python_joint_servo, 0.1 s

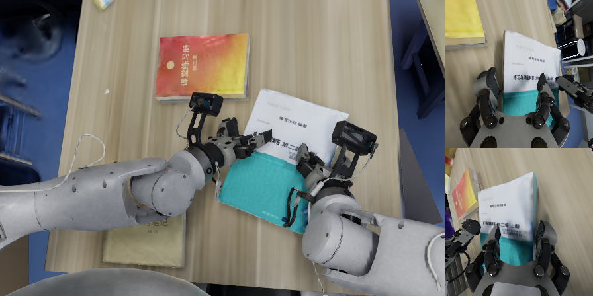R joints -35 -25 -15 -125 47 33 -48, 336 -197 78, 71 12 -69, -31 -82 -47, 76. L joints 38 -63 2 -98 -9 36 8, 388 -61 83, 57 -55 -62, -28 -83 48, 78. Camera 174 -192 851, 22 24 -94, 3 -97 -24
right.servo_j([-0.610, -0.436, -0.264, -2.178, 0.812, 0.574, -0.832])
right.gripper.move(0.076)
left.servo_j([0.663, -1.108, 0.036, -1.705, -0.163, 0.620, 0.142])
left.gripper.move(0.078)

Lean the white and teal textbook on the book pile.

right.servo_j([-0.606, -0.442, -0.258, -2.187, 0.801, 0.559, -0.835])
right.gripper.move(0.075)
left.servo_j([0.663, -1.112, 0.035, -1.717, -0.164, 0.605, 0.142])
left.gripper.move(0.077)
